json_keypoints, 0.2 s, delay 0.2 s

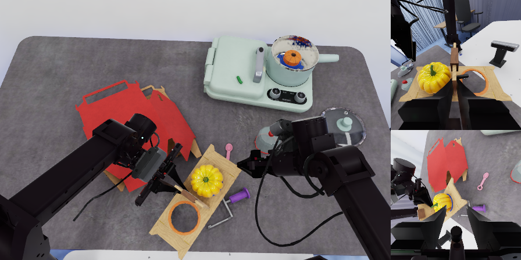R 252 -149 206, 26 63 -73, 23 -78 -58, 47. L 200 4 173, -44 -78 -44, -76 58 -28, 5. Camera 0 2 850, 48 -4 -88, -2 -100 3
{"right": {"points": [220.4, -224.7, 293.9, 243.8, -123.2, 225.5, 259.5, -175.7, 186.2]}, "left": {"points": [252.5, 97.7, 225.4, 190.4, 11.0, 169.1, 209.4, -3.7, 176.2]}}

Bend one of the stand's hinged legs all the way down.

{"right": {"points": [220.4, -223.9, 298.1, 244.7, -121.4, 231.4, 262.1, -173.6, 191.9]}, "left": {"points": [251.1, 98.0, 230.0, 189.3, 8.9, 177.7, 204.7, -2.7, 183.1]}}
